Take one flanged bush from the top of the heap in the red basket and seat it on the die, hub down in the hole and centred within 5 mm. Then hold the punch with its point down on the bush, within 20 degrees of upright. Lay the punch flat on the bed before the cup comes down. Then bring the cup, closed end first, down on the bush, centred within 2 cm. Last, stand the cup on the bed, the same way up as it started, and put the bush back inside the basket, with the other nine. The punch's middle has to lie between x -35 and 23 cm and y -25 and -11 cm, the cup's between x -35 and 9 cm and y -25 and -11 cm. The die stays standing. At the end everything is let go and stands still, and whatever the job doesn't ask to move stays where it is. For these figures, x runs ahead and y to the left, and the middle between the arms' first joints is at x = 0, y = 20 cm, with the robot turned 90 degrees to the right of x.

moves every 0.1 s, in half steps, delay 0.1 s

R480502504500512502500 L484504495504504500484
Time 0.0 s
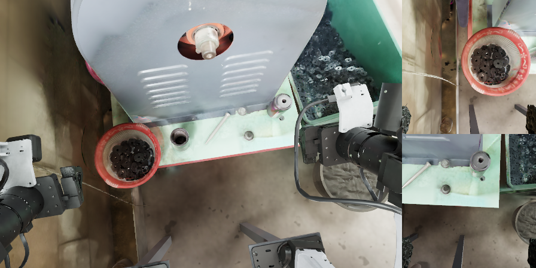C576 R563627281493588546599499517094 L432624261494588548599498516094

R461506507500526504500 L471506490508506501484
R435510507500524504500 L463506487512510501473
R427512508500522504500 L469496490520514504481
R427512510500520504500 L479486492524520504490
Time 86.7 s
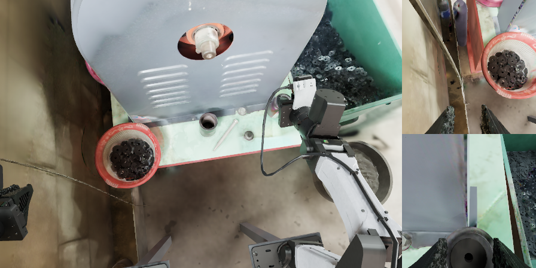C576 R563676318488564576599499516039 L416628255501578562600497502025

R500504496
R502504498
R502502498
R502502498
R502502498
R502502498
R502502498
hold
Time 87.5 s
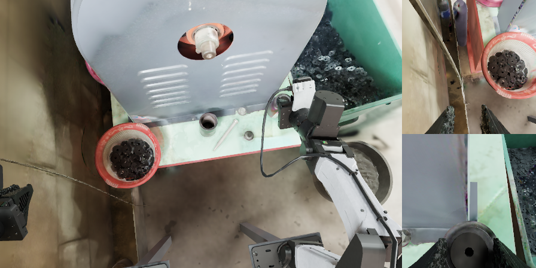C576 R563677318489564576599499515039 L416628255501578562600497502025

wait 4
R500504498
R500504498
R498506498
R498506498500500502495
R500506498500500502495
R500504498500500502492
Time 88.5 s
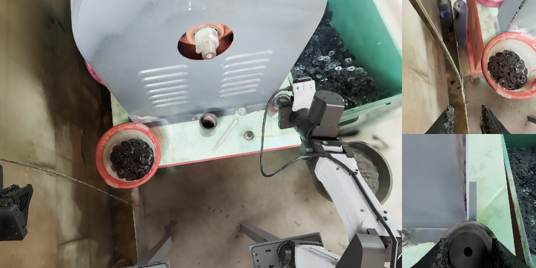C576 R563677318489564576599499515036 L416628255501578562600497502025

R498504498500498502492
R498504498500498502492
R498504498500500500492
R498504498500500500495
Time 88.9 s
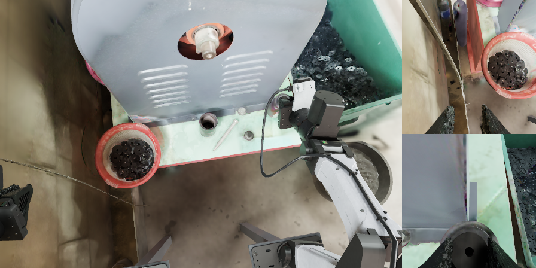C576 R563677318489564576599499515030 L416628255501578562600497502025

R498504498498500500495
R500498494496500502506
R499494490492500501500
R499488486490500501500
R497482482488500501500
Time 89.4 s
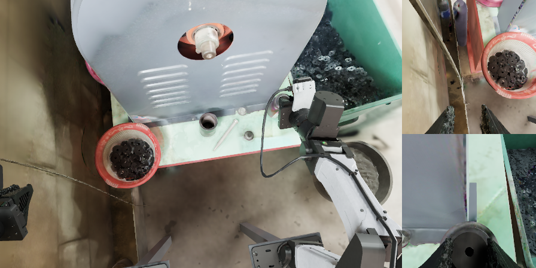C576 R563677318489564576599499515030 L416628255501578562600497502025

R501460484488504501500
R507440485490508501500
R493420485494512500500
R477406484500516498500
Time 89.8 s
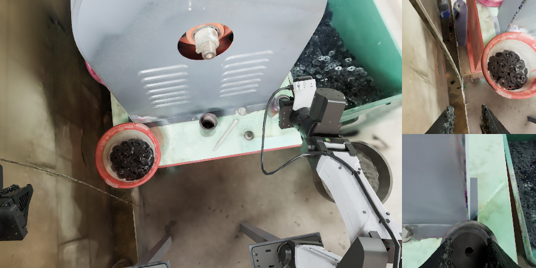C576 R563675317489568573599501514030 L416628255501578562600497502025

R451420480500514498500
R431434481502510498500
R425448478502510498500
R451452486504510498500
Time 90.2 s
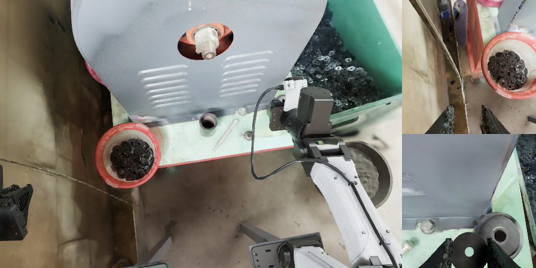C576 R554671312492572569599501511030 L416628255501578562600497502025

R451448488506510498500
R447446490508510499500
R429442488508508499500
R442436495510508499500
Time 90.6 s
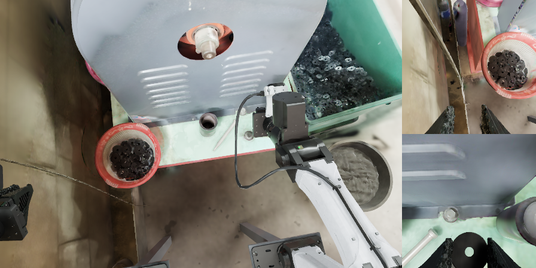C576 R543673307493576565599499511030 L416628255501578562600497502025

R446436498510510501500
R444444494508510501500
R427452486506508500500
R440456491506508500500
